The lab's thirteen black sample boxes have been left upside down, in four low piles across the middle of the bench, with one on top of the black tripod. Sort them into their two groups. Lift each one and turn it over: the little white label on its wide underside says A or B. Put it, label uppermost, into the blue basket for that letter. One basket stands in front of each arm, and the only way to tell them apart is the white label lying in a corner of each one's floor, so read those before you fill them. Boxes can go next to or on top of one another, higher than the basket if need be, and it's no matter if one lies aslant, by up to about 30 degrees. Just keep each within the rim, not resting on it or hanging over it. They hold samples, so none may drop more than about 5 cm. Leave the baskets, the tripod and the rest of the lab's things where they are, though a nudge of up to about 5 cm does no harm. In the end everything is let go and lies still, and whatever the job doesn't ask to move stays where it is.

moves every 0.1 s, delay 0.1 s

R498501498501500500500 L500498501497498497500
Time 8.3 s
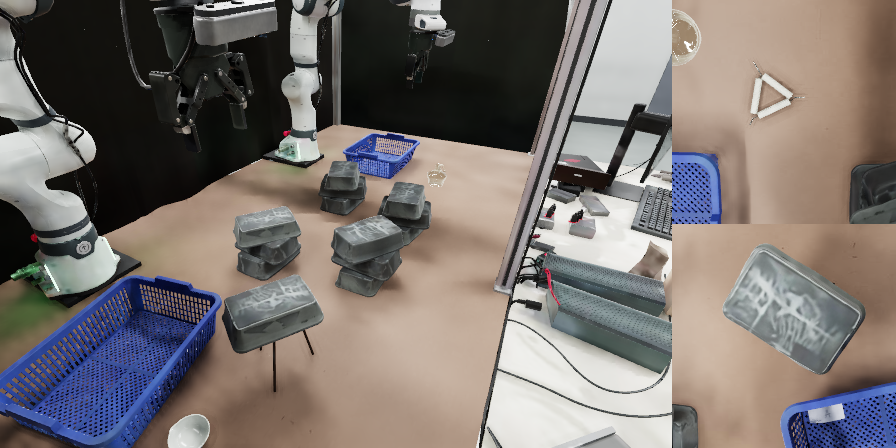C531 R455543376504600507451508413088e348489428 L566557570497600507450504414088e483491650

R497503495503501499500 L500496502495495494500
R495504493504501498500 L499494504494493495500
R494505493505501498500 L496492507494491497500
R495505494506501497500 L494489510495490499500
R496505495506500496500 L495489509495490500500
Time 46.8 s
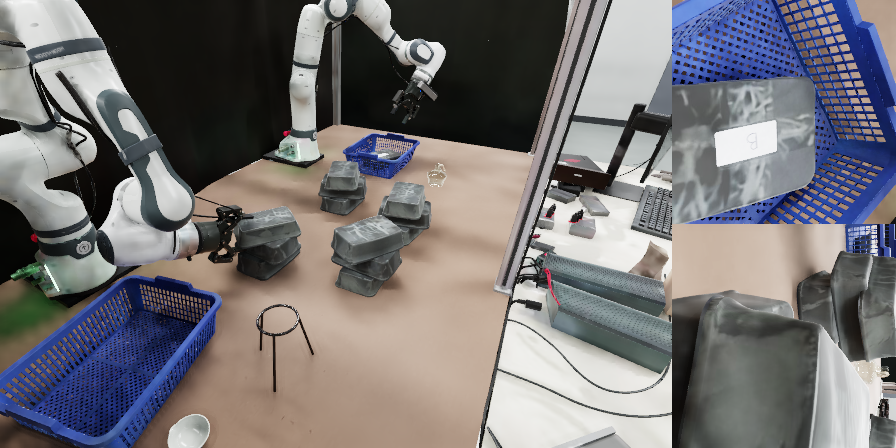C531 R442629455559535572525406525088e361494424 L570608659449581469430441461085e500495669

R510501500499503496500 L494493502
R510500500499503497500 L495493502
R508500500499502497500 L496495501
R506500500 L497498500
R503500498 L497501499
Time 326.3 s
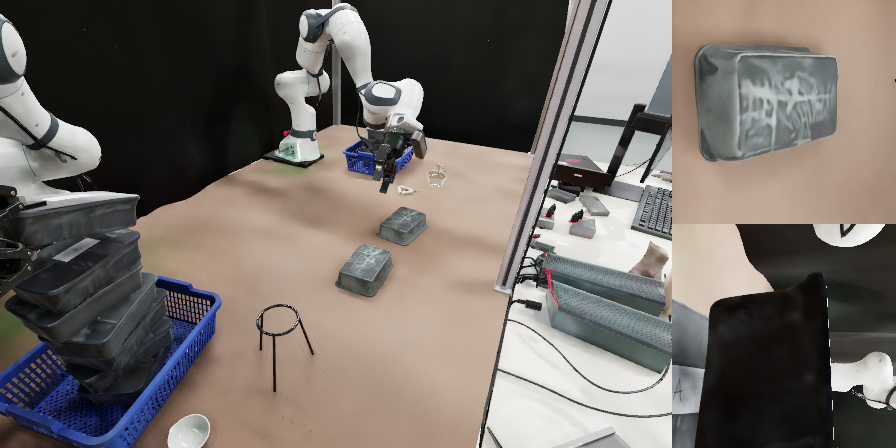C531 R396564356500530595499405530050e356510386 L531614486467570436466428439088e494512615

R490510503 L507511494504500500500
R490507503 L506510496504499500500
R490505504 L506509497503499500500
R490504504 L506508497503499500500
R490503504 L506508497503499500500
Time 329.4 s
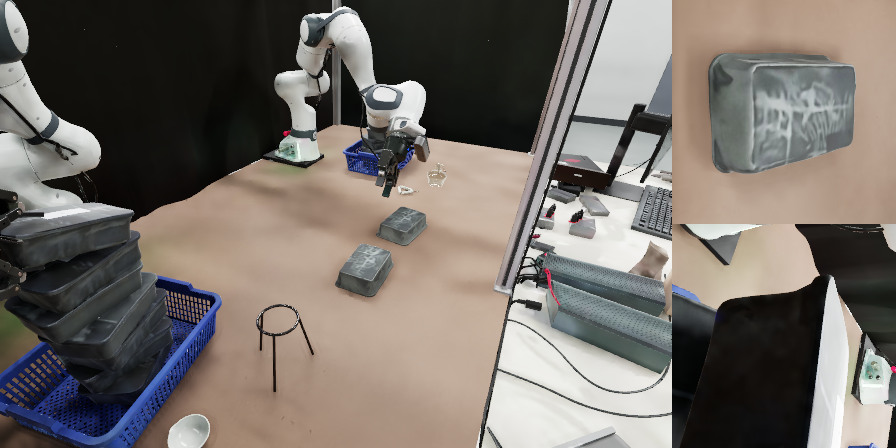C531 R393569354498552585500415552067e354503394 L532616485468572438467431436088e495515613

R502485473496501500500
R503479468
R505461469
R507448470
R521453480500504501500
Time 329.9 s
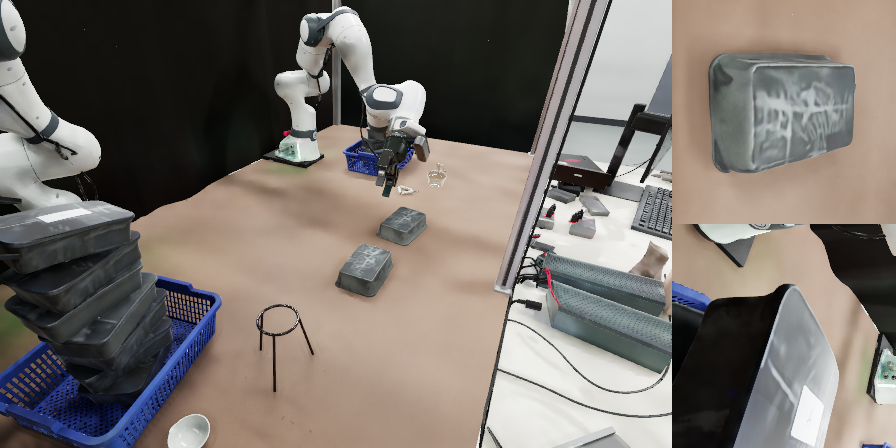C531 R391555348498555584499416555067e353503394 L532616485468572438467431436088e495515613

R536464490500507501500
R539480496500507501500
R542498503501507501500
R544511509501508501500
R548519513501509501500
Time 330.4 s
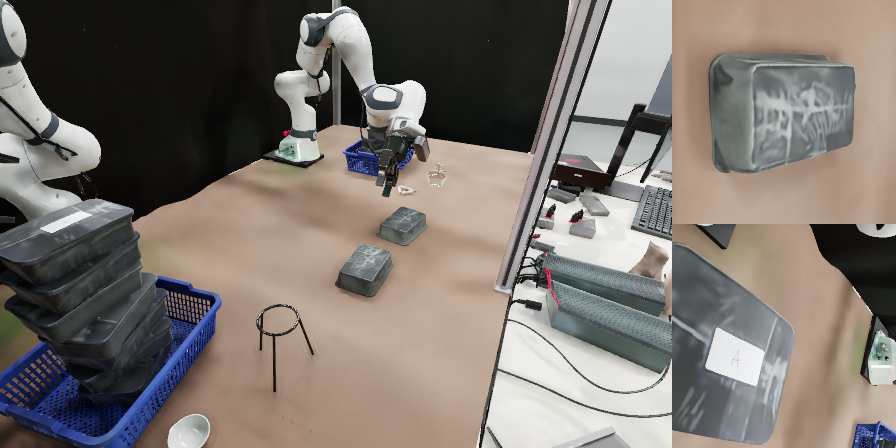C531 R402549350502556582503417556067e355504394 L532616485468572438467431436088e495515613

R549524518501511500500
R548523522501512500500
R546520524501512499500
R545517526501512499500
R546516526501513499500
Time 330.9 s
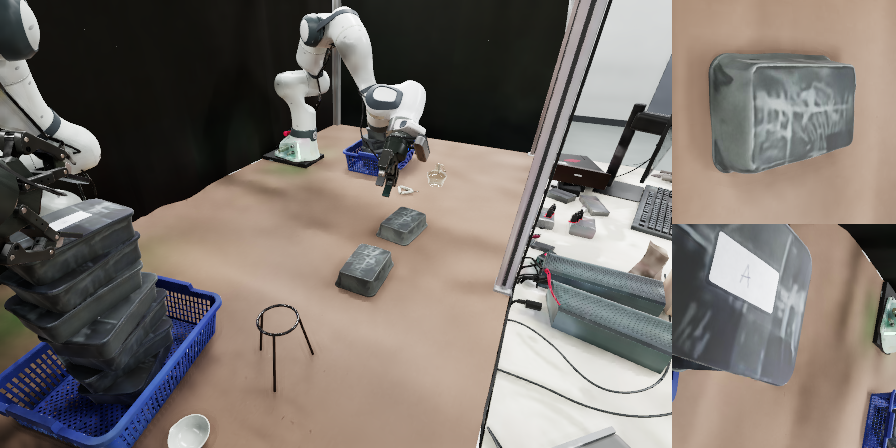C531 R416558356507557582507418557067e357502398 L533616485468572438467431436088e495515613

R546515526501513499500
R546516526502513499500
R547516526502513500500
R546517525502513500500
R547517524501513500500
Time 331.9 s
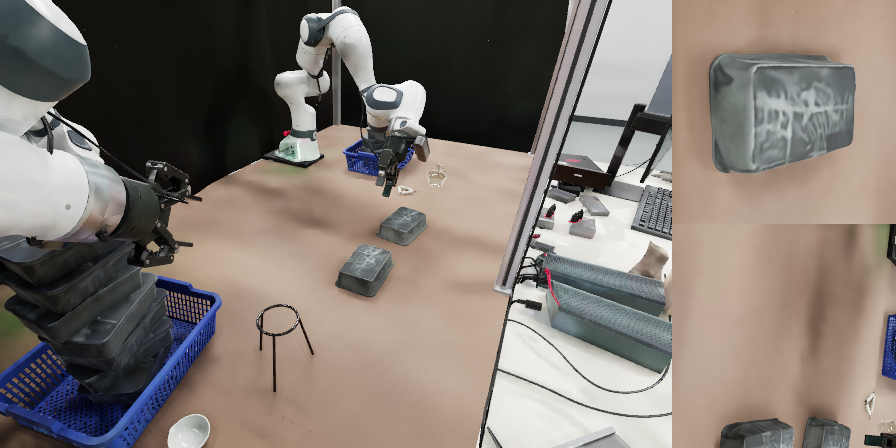C531 R444574374522558578517419556067e358497408 L533616485468572438467431436088e495515613

R547514521502514500500
R547514521502514500500
R546513521502514500500
R546513521502513500500
R547513521502513500500
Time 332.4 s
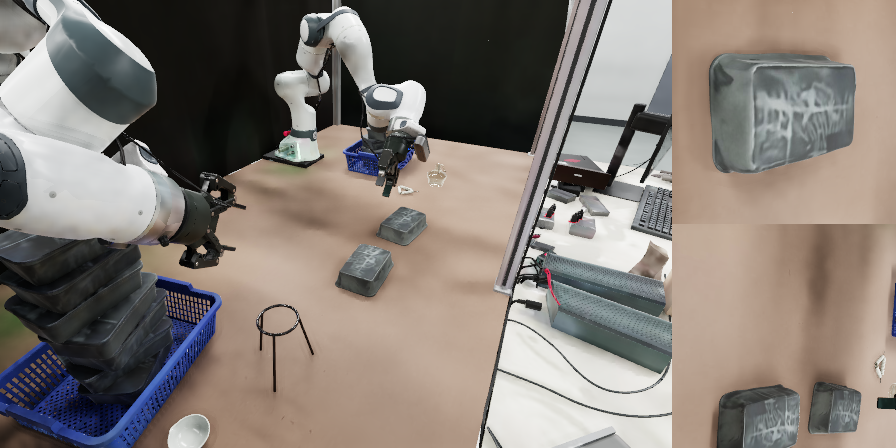C531 R459583384530559575523420555067e361497411 L533616485468572438467431436088e495515613

R547513520502513500500
R547514519502514500500
R548515519503514500500
R547515518503514500500
R548516518503513500500
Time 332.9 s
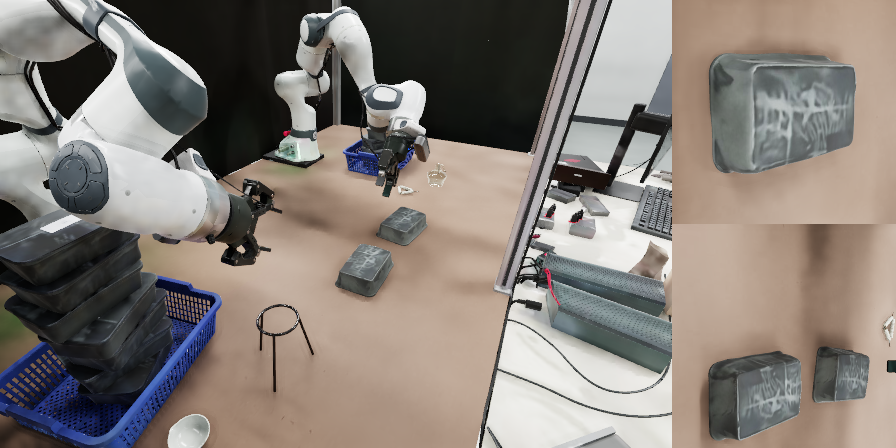C531 R472589392537560571527420554067e363497414 L533616485468572438467431436088e495515613

R549518517503513500500
R549518515503513501500
R540515509504511501500
R537513506504510501500
R534511503504510500500
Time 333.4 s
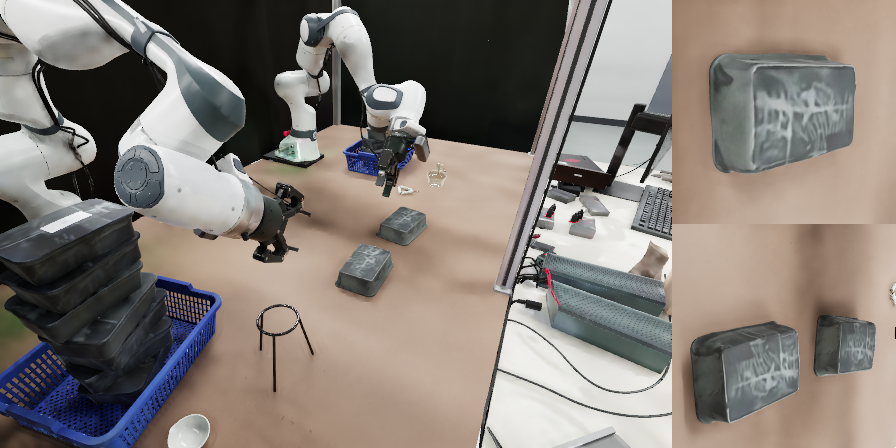C531 R483595400542561567532421552067e367498416 L533616485468572438467431436088e495515613

R533509502504510500500
R532508502504509500500
R530507502504508500500
R528506500505508500500
R528505499505508500500
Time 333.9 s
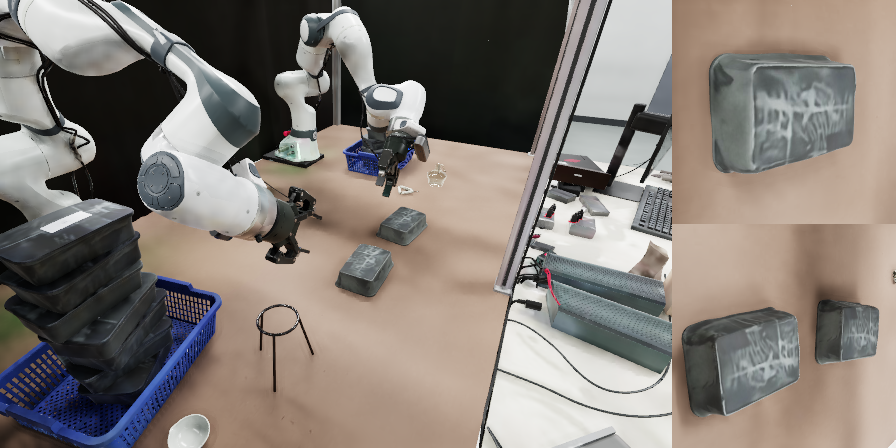C531 R488598403545561565533421551067e369499417 L533616485468572438467431436088e495515613

R527504498504508500500
R528504498504508500500
R528504499504508500500
R526503498504507500500
R523502496505507500500
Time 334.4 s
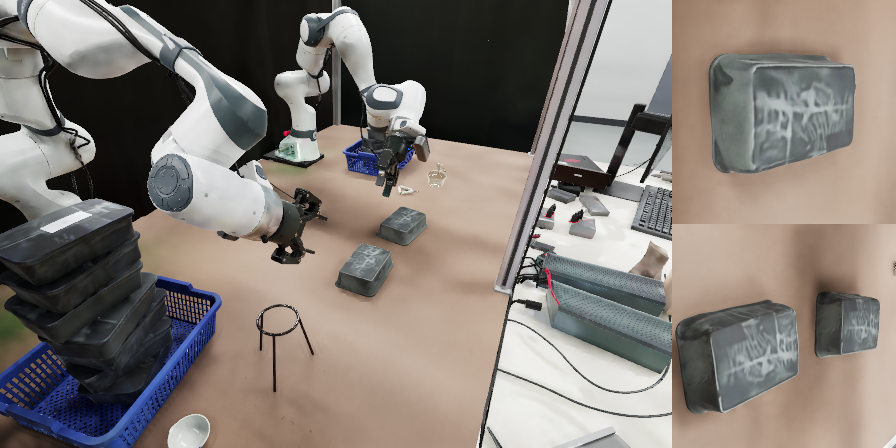C531 R490599404546561564534421551067e370499417 L533616485468572438467431436088e495515613

R522501494505507500500
R521500493505507500500
R521500493504507500500
R521500493504506500500
R518500495504505500500
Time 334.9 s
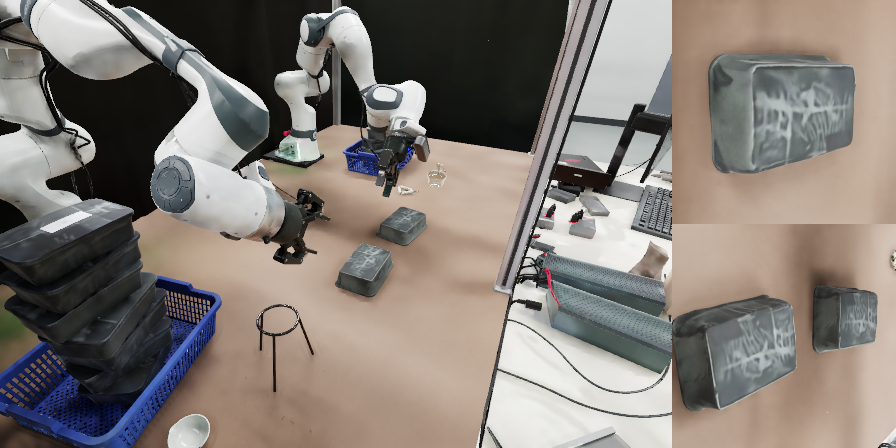C531 R493599404548560564536420548067e371500416 L533616485468572438467431436088e495515613

R514501496503503500500
R508501497
R503500498
R500498499
R498497500
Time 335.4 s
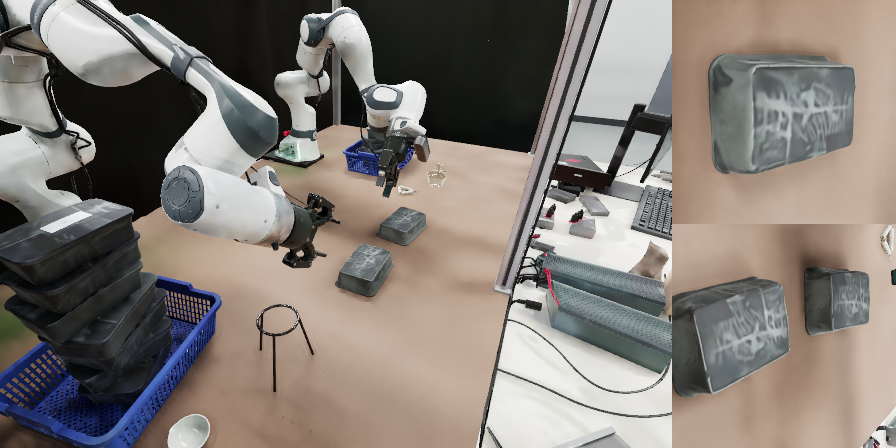C531 R496600403550559564538419545067e374502415 L533617485468572438467431436088e495515613

R497497501
R497498501
R497498502
R497498502
R497498502
R497498501
R497498501
R498506508495497495521 L499504498502500499460
R499514514490495489521 L499509495503500499460
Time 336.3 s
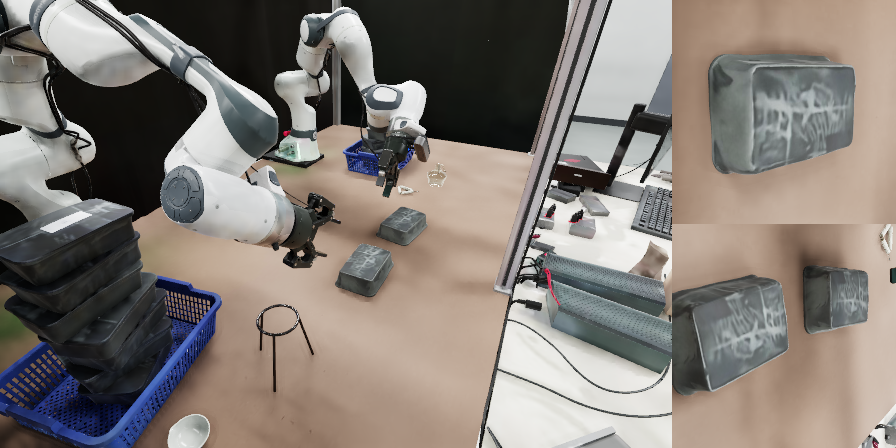C531 R497600403550558564535419547074e374502416 L533617485468572438467431436079e495516612

R499523520485494484520 L499514493505500498460
R497529523483493483507 L499518491507500497460
R495531525481492483500 L500520490508499496460
R494530524481492484500 L501520489508499496460
R495528522480492484500 L502519489508498495464
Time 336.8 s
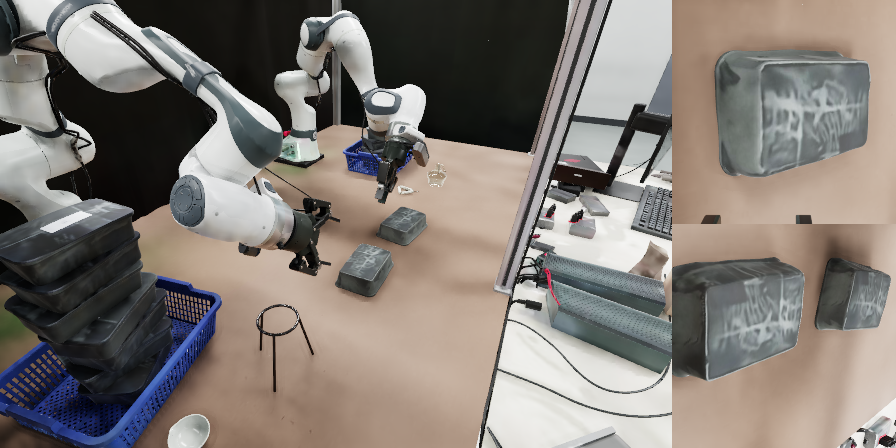C531 R498610411558558557513424564088e374502418 L531622482468576443464435433014e495519609

R495527521479492484500 L503519490508498495480
R496527521479492484500 L504518490508498495492
R496527521478492485500 L505518490508498495500
R496528521478492486500 L505518490508498495500
R497530521478491487500 L504518490508498495500
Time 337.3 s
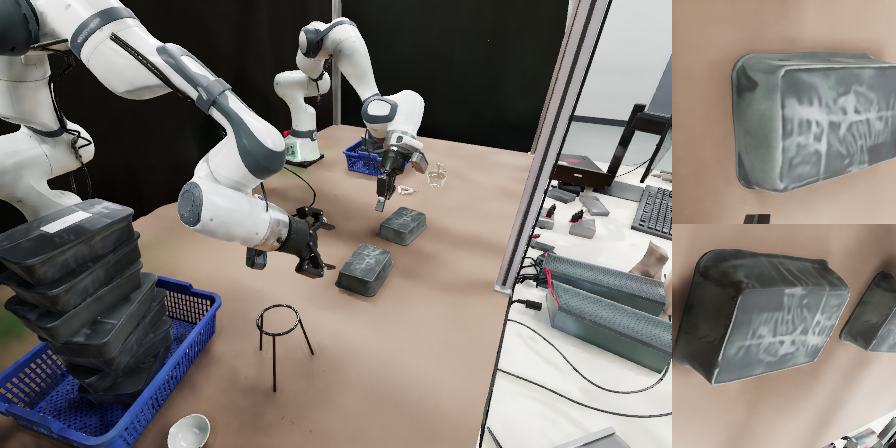C531 R498618419565559548495440580088e376502421 L531628479471580448462441429000e494524605

R499532521477491488500 L503518490508498495500
R500534520477491488500 L503517490508498495500
R502536520476491489500 L503517490508498495500
R502537520476491490500 L503517490508498495500
R502536519477491491500 L503516491508498495500
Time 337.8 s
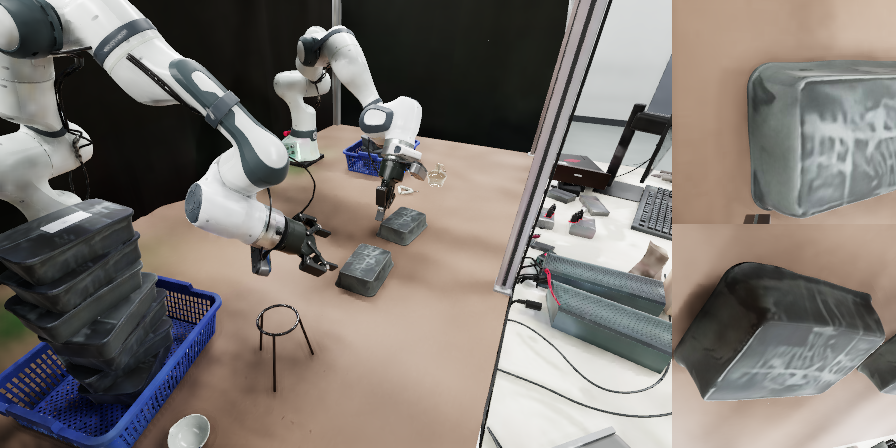C531 R498627427571559538479465591088e379503425 L531634476475585454460447425000e492530600

R503532516479492492500 L503514492508498495500
R504528512482493494500 L504511493507499496500
R506521505486495496500 L504507495505499496500
R507518502488496497500 L505505496505498497500
R508516500489496497500 L504505497505498497500
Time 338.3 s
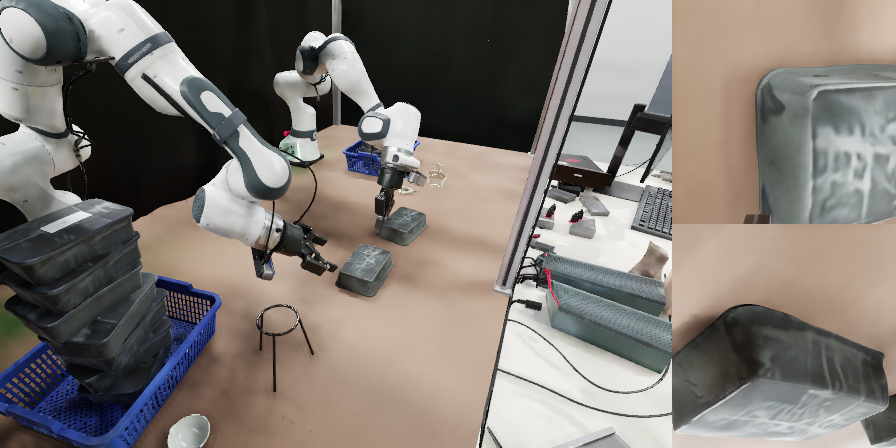C531 R498635433573560533471484594088e383506427 L531639474476588458459452423000e491535597

R507517501489496497500 L504504497505498497500
R507518502489496498500 L503504497504498496500
R506518503489497498500 L503504497504498496500
R506518503489497498500 L503505498504498496500
R506517502490497498500 L503504498504498496500
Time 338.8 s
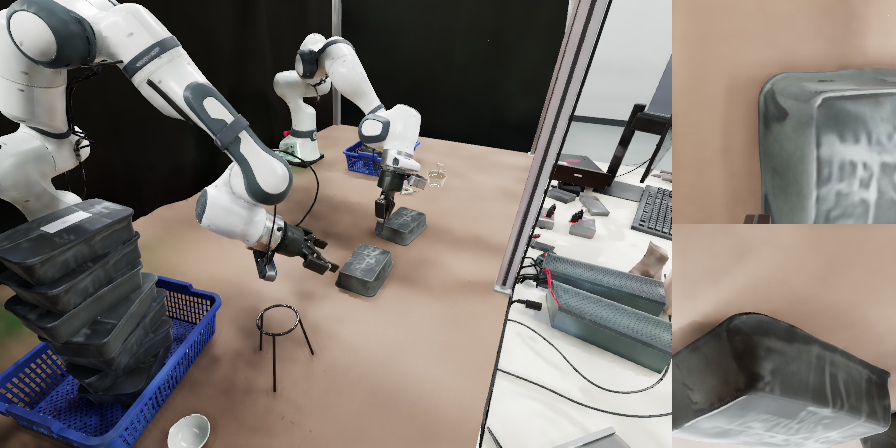C531 R498638435575559530467494594088e385507429 L531641473477589460459454422000e491538596

R506514500492497499500 L503502499504498497500
R506512497494498500500 L503501499504499497500
R506510496495499500500 L503500500503499497500
R505510495495499500500 L504499500503498497500
R505510496495499500500 L504500501503498497500
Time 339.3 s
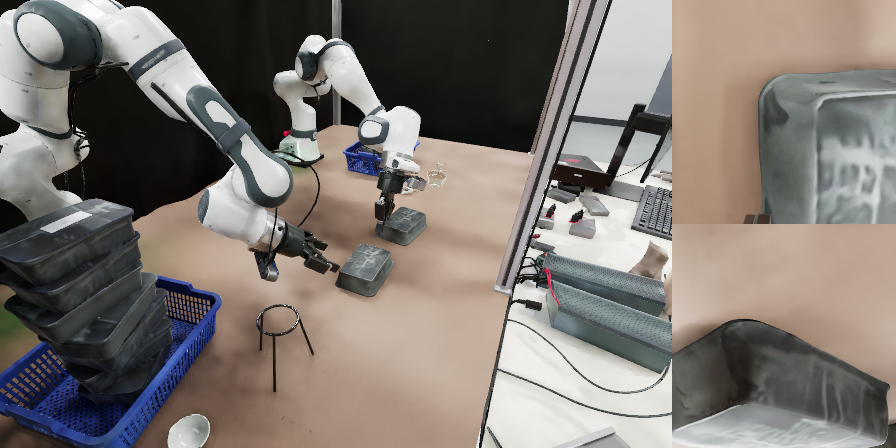C531 R499639436575560529466497594088e386508430 L531641472478589461458455421000e491539595

R504509498496499500500 L502499500503498497500
R503507499
R502504500
hold
L502501501
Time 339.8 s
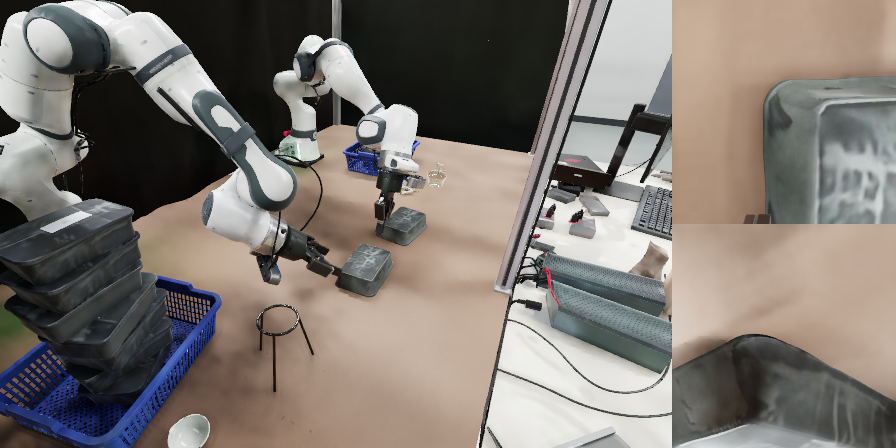C531 R500642435574561528465500594088e388510431 L531641472481591463458458419000e489539595

R499497499 L502501501
R499497500
R499498500
R499498500
R499498500
R499498500
R499498500
R499498500
R502508502 L498510497
R505517503 L496519494
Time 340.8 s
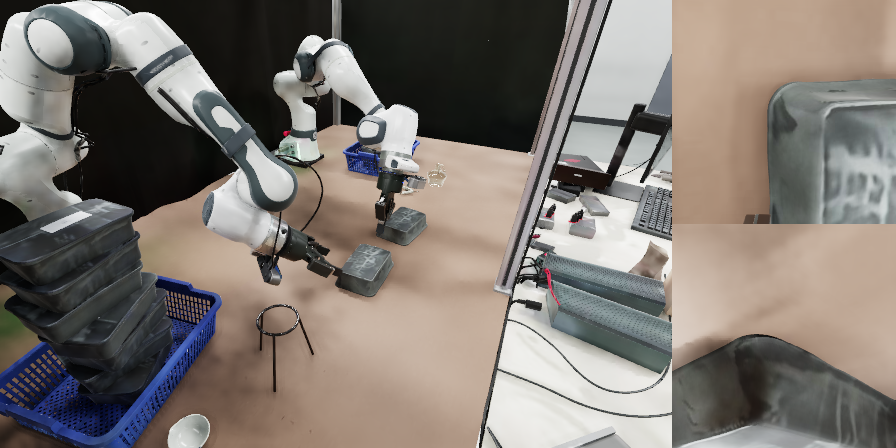C531 R500641435575561527465500594088e388510430 L532641472481591463458459419000e489540594

R508524504 L495525491
R508523504 L496520491
R510524504 L497518490
R511522503 L498514490
R511520503 L498511490
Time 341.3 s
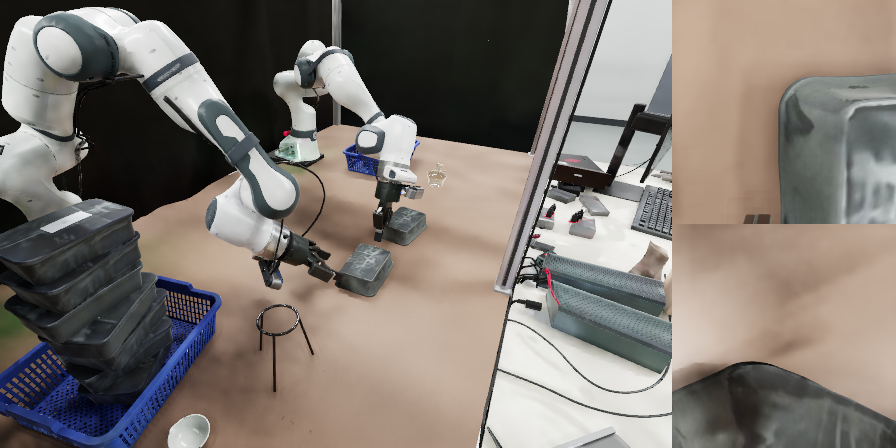C531 R501647436574561527466500594088e391514430 L530650471480591465458460419000e490546592

R510518503 L498510490
R509517503 L499509490
R509516503 L499509491
R509516503 L499509491
R508515503 L499508491
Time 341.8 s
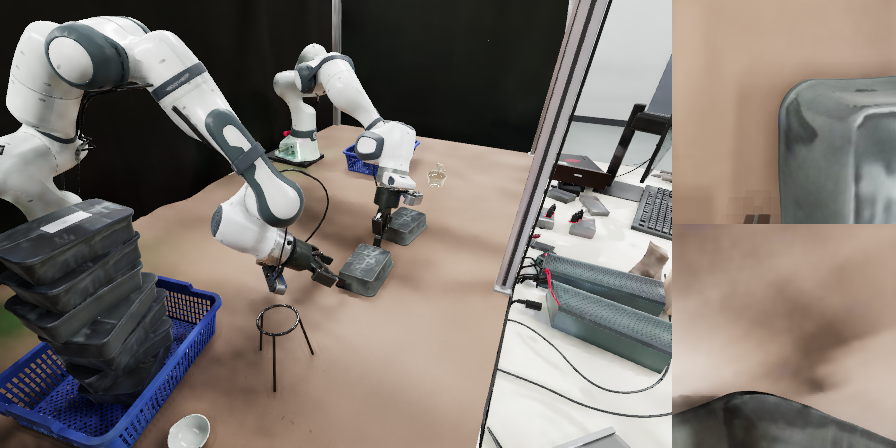C531 R503651436574561527466500594088e394517430 L529653470480591465458460419000e490549591

R507513502 L499505492
R506510502 L500503493
R505508501 L500501494
R505506501 L500500495
R504506501 L500499495
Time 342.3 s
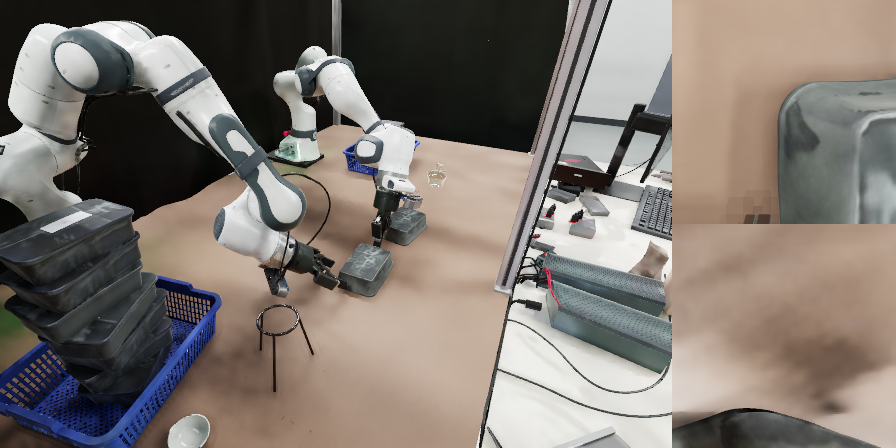C531 R503653437574561527466500594088e395518431 L529654469480591465458460419000e490551591

R504506501 L500499496
R502505501 L500500496
R501503501 L500500498
hold
hold
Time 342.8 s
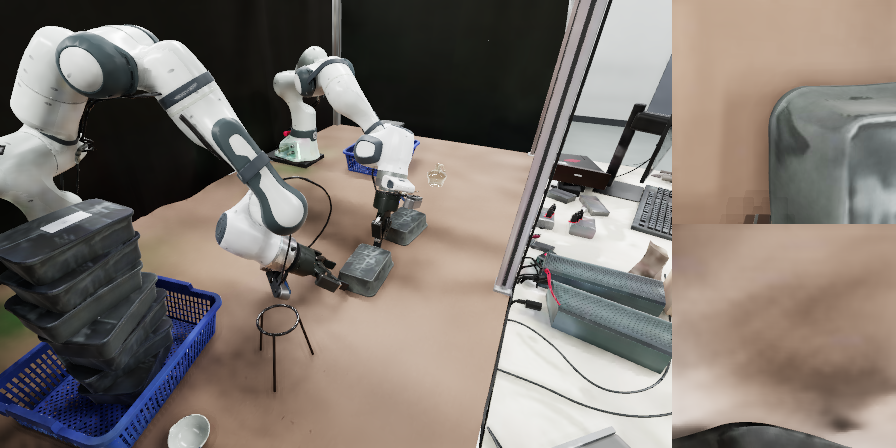C531 R504655437574561528465500594088e396519431 L529654468481591463458459419000e490551591

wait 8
R502499505 L498500498
R504499509 L497500496
R506499513 L496500494
R508499516 L495500492
R508501516 L495500490
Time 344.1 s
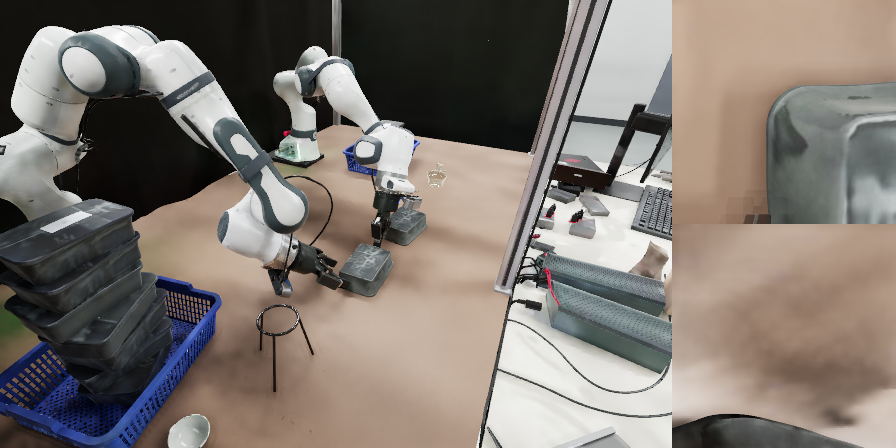C531 R506653441575560528465500594088e397520432 L529654467481591463459458419000e490552591

R508503515 L496500488
R506504509 L497501490
R506504510 L496501491
R506504510 L496501492
R506504511 L496501492
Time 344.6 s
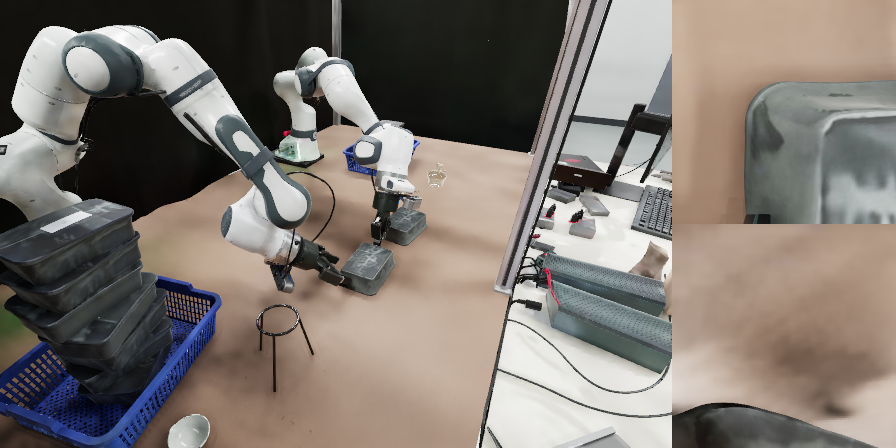C531 R506653441575560526467500594088e397520433 L529654466481591462459458419000e490552591

R507501514496497500500 L496501493
R508497516493496500500 L496501494
R508494519490494499500 L496501494
R509490522488492497500 L496501494
R508487524487490495500 L496501495
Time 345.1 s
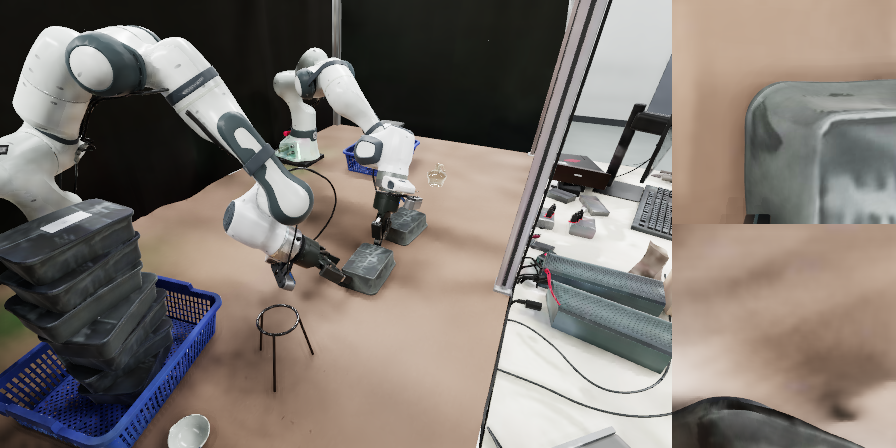C531 R507653440574563522465509593088e397520436 L529654466481591463459458419000e490553591

R507484526486488493500 L496501495
R506482527485486492500 L495501495
R506480529485485491500 L493501495
R505480531484484492500 L493501495
R505480532483484492500 L491501495
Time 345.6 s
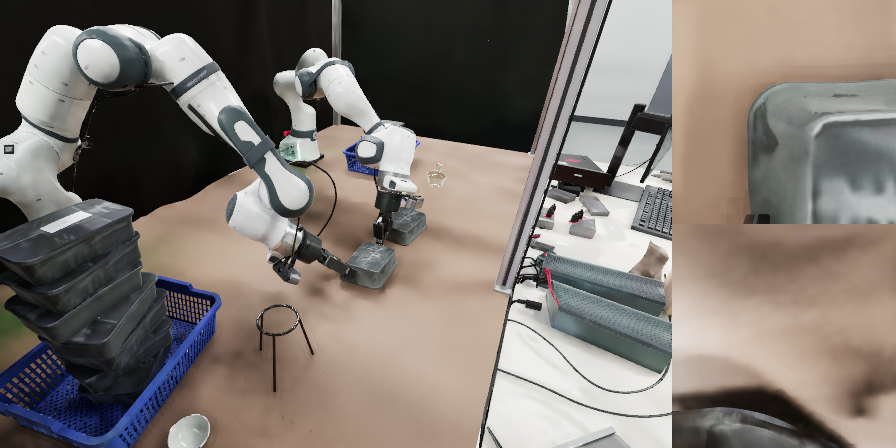C531 R509650440576563517456531584088e396519442 L531654467482591463459459419000e490553591

R504481534483483493500 L490501495
R503483536483482493500e491494528 L489501495
R502486537483481494500e491495527 L488501494
R501489538484480494500 L487500494
R500492538485478494500 L486499493
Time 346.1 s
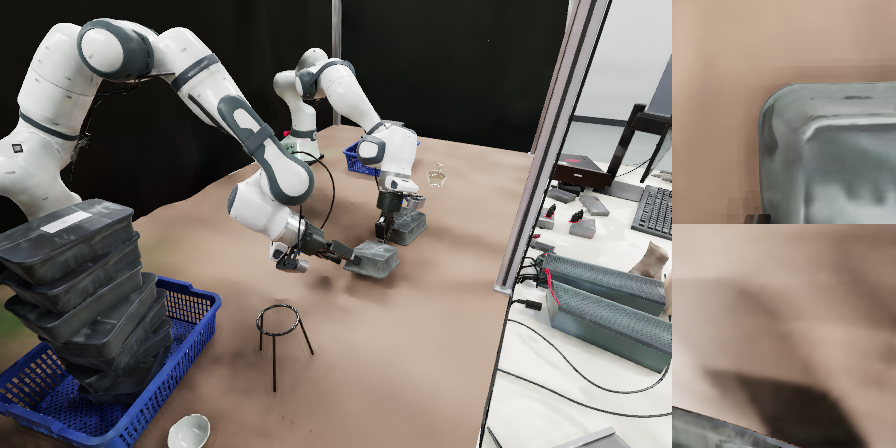C531 R512644441578561513446555564088e394517448 L532655468482591464459460418000e491553591

R499495537485476493500 L485498492
R498498536486475492500 L485497492498502501500
R497501535486474492500 L485496491498502501500
R495503535487473492500 L484495491497502501500
R493505534487472492500 L484493490497502501500
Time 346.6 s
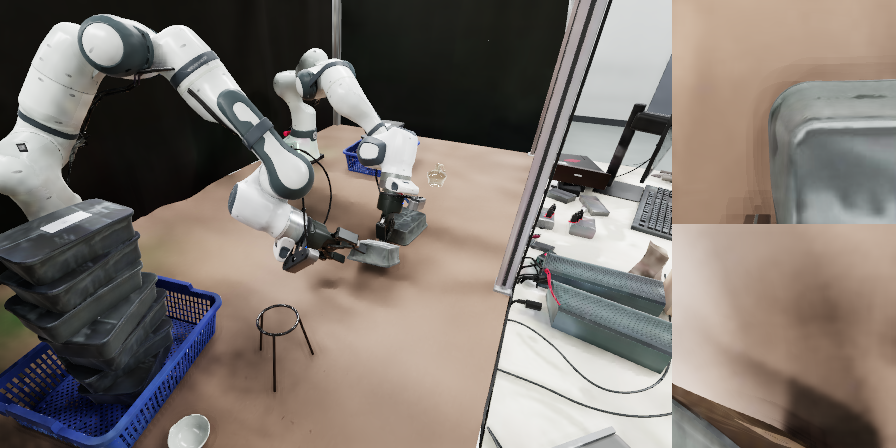C531 R515639442582555518443572539088e393517450 L533656469482592465460460418000e491553591

R491507533488471492500 L484492490497502501500
R489510531488471493500 L485491489497502501500
R488513528489471493500 L485490488497502501500
R487515525490471493500 L485490488497502501500
R488517523492470492500 L485490488497502501500
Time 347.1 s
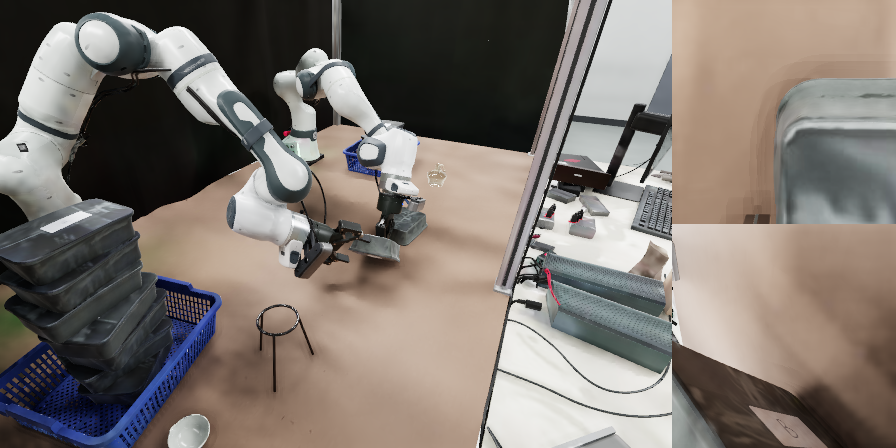C531 R517636444582547532447584513088e394517449 L532657470482592465460460417000e491553591

R489520518493471492500 L485490489497502501500
R489523513494471492500 L486490489497502501500
R489525509494472493500 L487491489497502500500
R490525508494471493500 L490491490497502500500
R493525507494471494500 L493491492497502500500
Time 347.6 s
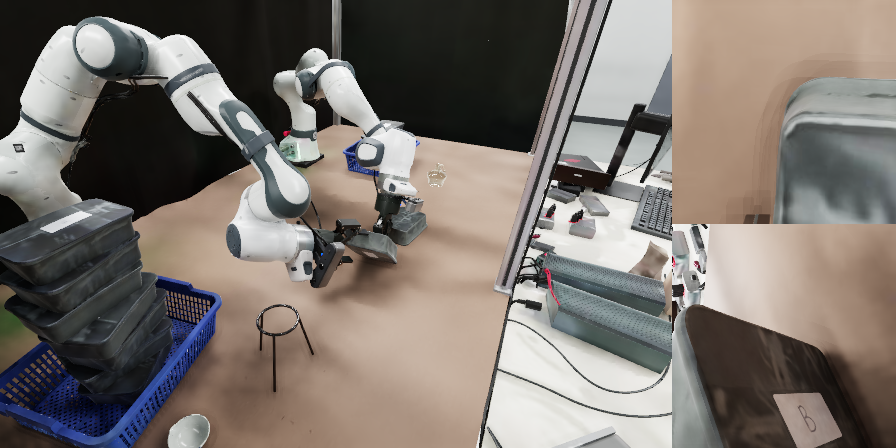C531 R516634444576537554461592492088e397520444 L530657468481591464459460418000e490553591

R494523506493471495500 L497491494
R495523504493472495500 L500492497
R495520502493473496500 L504492501
R496519499494476496500 L507494506
R497513493495481497500 L512499514
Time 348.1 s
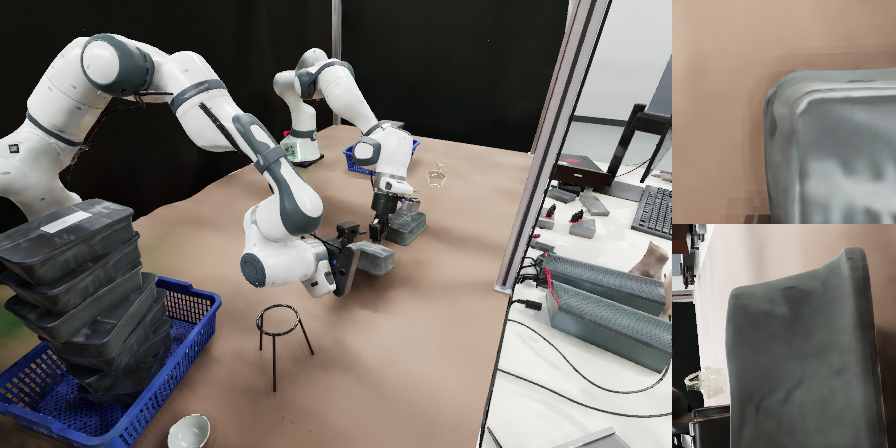C531 R516635445559534574479594474088e402528438 L527653464480590461458456420000e490553590

R497509489497486498500 L515503519
R495507488498489500500 L517505523
R493506488499490501500 L518505525
R492506488499491501500 L517505527
R492507488499492501500 L515505526
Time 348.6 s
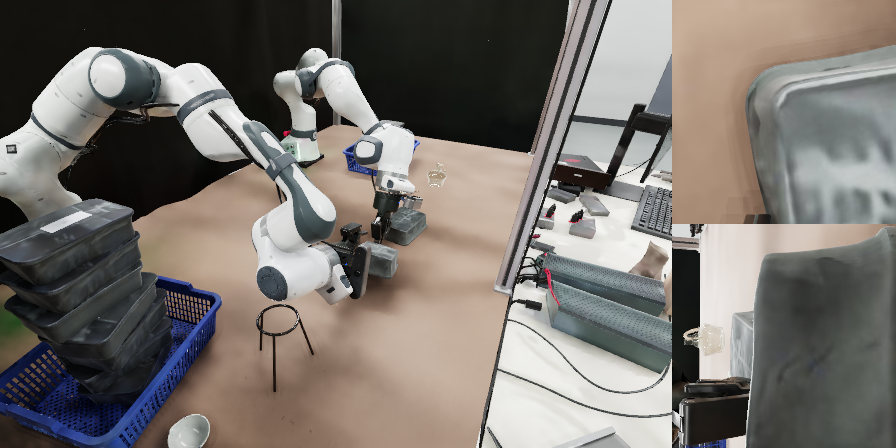C531 R518634443552532579487595470088e405533436 L530653466481590460458456421000e490553591

R491509490499494502500 L512504524
R491510492499495503500 L510504522
R490511494499496504500 L509504521
R490510494500496504500 L509505521
R490510494500497504500 L509505520
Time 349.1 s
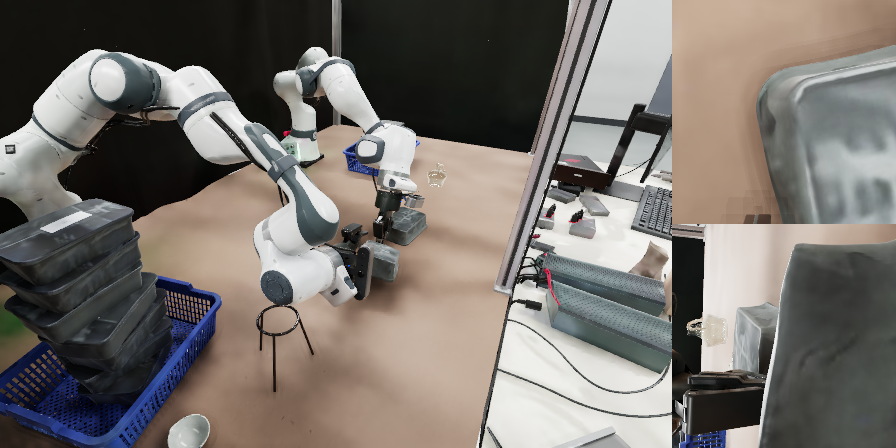C531 R517634442550533580489594469088e406534434 L530653466481590460458456421000e491551591

R492508494500498503500 L508506520503499500500
R495505495500499503500 L505507517503499501500
R498502498 L501508513
L499507508
R501499502 L499505503
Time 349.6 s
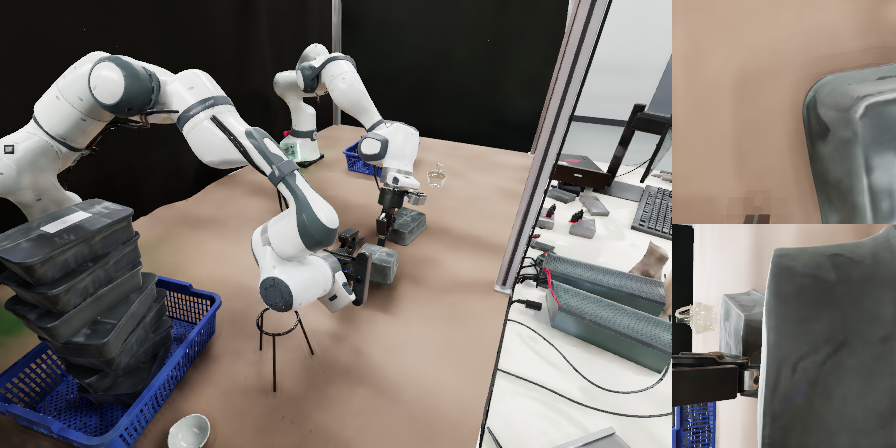C531 R515637440548534581487594468088e406535433 L533654471480590462459457420000e492548592

R501499502 L499503499
L500501497
L500500497
L500500497
L501500497
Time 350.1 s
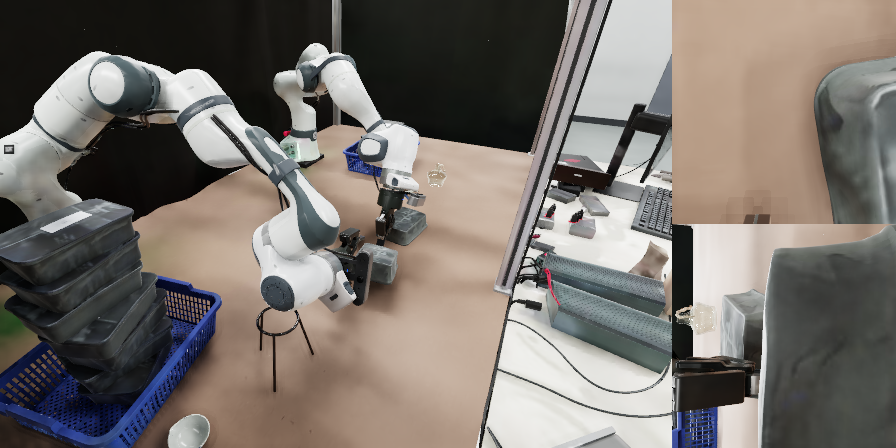C531 R515636440548534581486594469088e406535433 L532654472480591463459458419000e492548592

L501500498
L502500498
L502500498
L501501498
L501501498
L500502498
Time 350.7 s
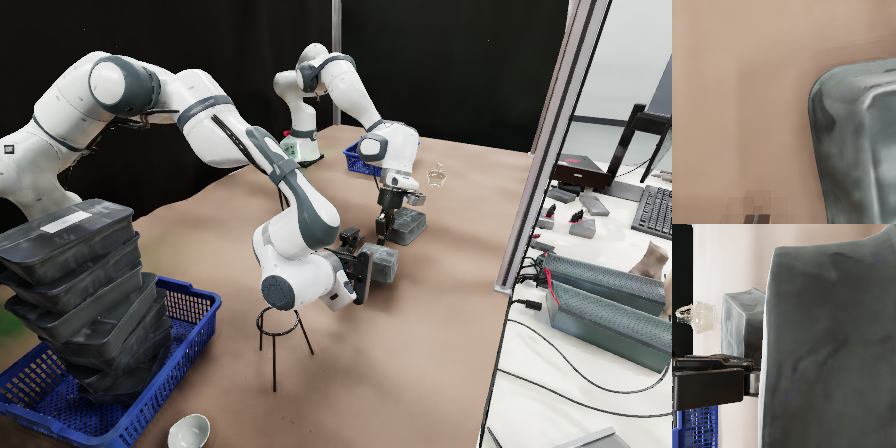C531 R515636441548534581486594469088e406535434 L532654472480591462458458420000e491548592

L500502499
L500502499
L500502499
R502499502497501501480 L500502498
R504498505495502503480 L499502496
R505496509493502504481 L499502495
R506492512492502504500 L498501495
R505488511491501504500 L498501495
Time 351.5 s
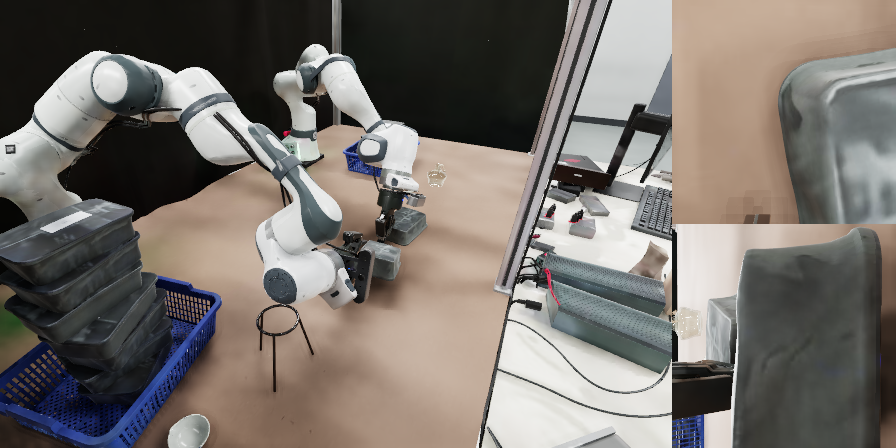C531 R517638443548540578483592464068e406534436 L532654470480590462458457420000e491549592

R504487508492501504500 L498500496
R502488505493501503500 L499500497
R501490503494502503500 L499500498
R500491504494502503500 L499500498
R499492504495502503500 L498499498
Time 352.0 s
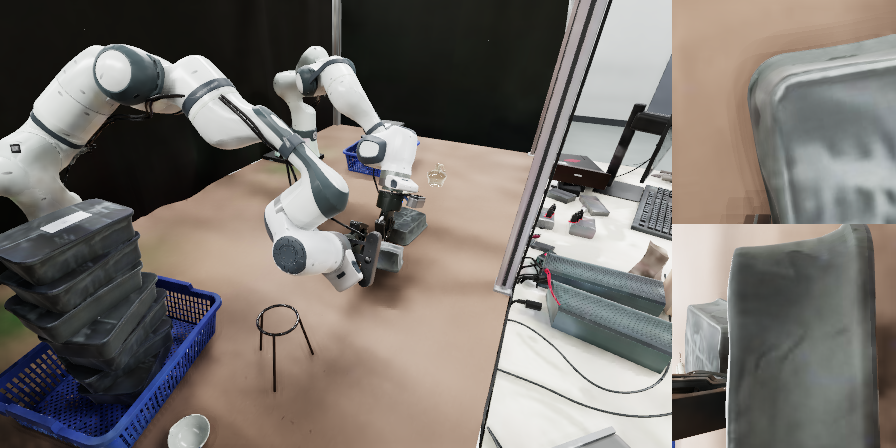C531 R520636446547550573478586455068e404531441 L532655469481590461458457420000e491551591

R497492504497501502500 L498499499
R496493502
R495494500
R494494498
R494494498
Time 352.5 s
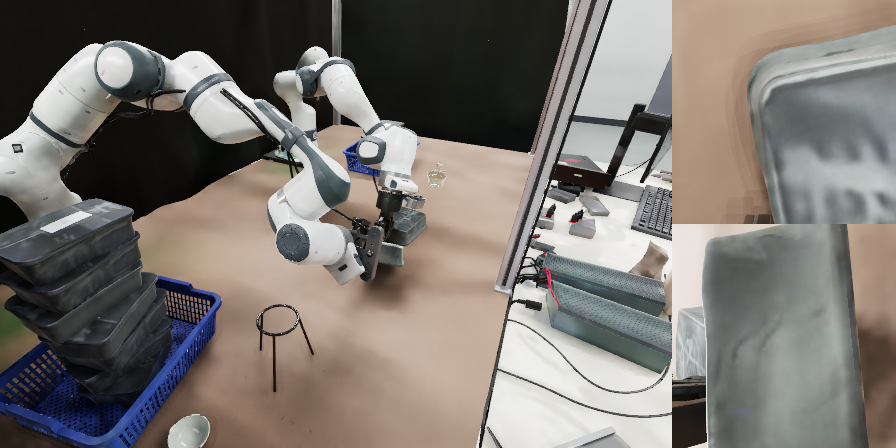C531 R521635447547552571476585453068e403530443 L531654468480590462459457420000e491552591

R494494499
R495495501
R496497502
R497499502
hold
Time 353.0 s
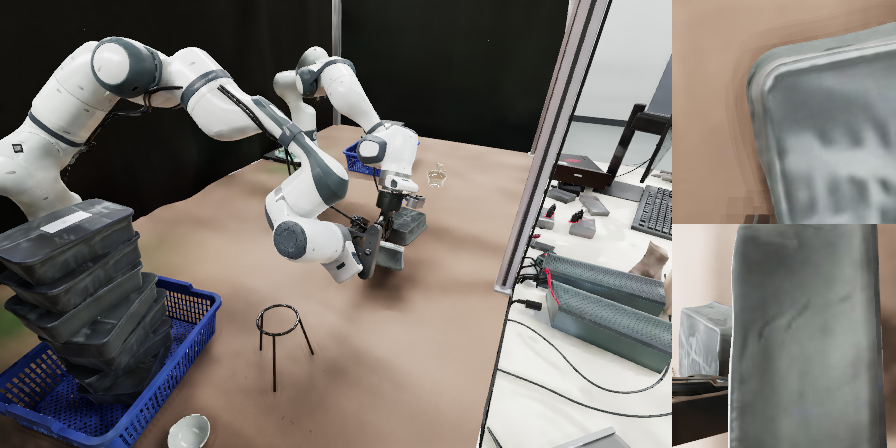C531 R519634447547552571476585454068e402529443 L531654468480590462459457420000e491552591

hold
hold
hold
hold
hold
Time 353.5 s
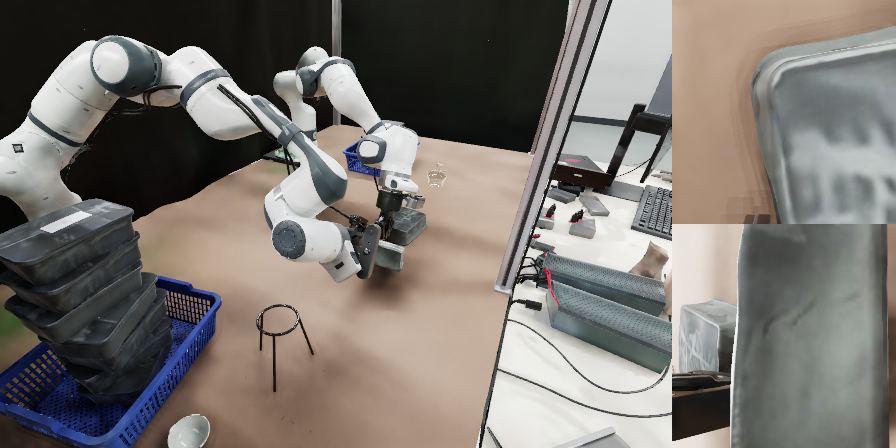C531 R519634447547552571476585454068e402528443 L531654468480591463459458419000e491552591

hold
hold
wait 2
R501500499499500500460
R501500499499500500460
R501500499499500500460
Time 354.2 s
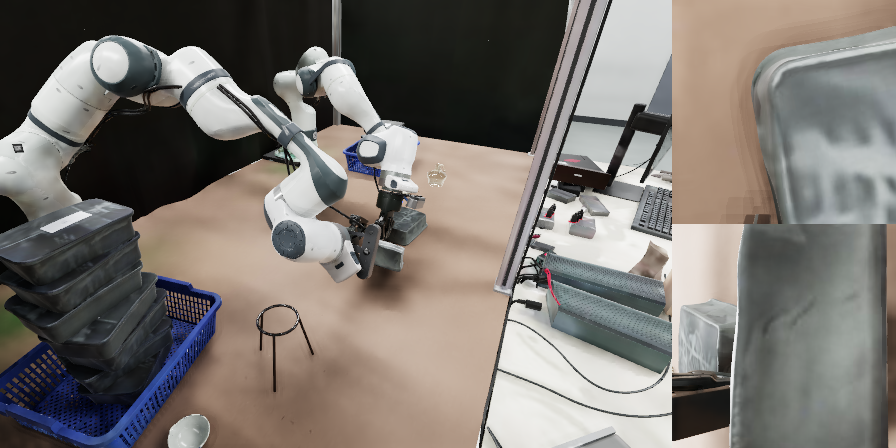C531 R519634446547552571476585453043e402528443 L531654468480591463459458419000e491552591

R501500501500500500460
R501500502500499500465
R501500502500500500473
R502500502500500500485
hold
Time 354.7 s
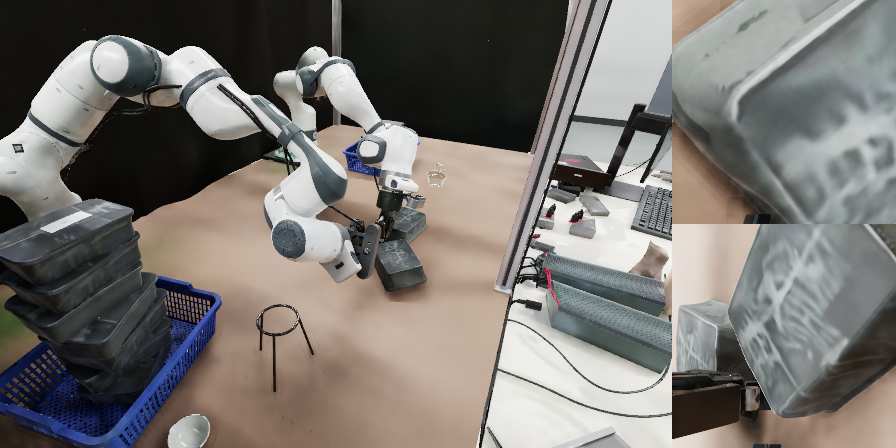C531 R519634447547553571476585453000e402528443 L532654468480591463459458419000e491552591

hold
R502500498
R501500498
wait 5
R501478500 L503486506
R501457500 L506472511
R499437503503502503500 L509459517
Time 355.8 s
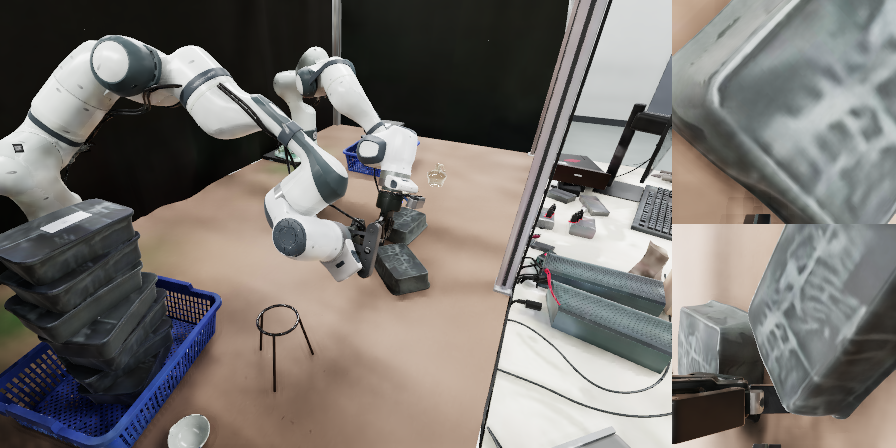C531 R520631446547553571476585453000e401526444 L532653468481590462459457420000e491550592

R496425506505505505500 L510450524
R492432512508509509500 L508447529
R487446517511512512500 L506448531
R483466520512514515500 L502451533501501500500
R482481521513514517500 L500455534500501500500
